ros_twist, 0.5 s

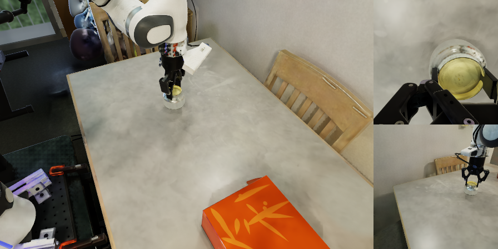R 572 214 93, -1 1 -100, -81 -59 1, 58. Camera 310 -411 673, 30 59 -75, 89 -45 0

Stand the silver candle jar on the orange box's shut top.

twist: {linear: {x: -0.012, y: -0.289, z: 0.084}, angular: {x: 0.00, y: -0.01, z: -0.34}}
gripper: {position: 0.018}
